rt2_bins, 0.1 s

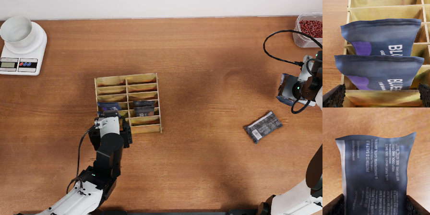R 391 -369 82, 41 -1 -91, -32 -94 -13, 49. L 296 199 90, 90 10 -43, 9 -99 -4, 68. Camera 15 35 901, 37 1 -93, -1 -100 -2

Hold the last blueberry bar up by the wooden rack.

0 125 134 131 131 124 134 127 122 128 133 126 125 128 48
